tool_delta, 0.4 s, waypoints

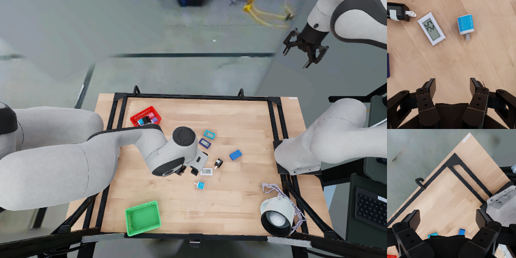R 414 532 547, 0 100 0, 70 0 -72, 85. L -23 825 191, -1 100 -3, -50 -4 -87, 54. Camera 930, 2 91 41, 100 -2 0

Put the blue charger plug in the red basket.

R500500500 L595530524504499480500
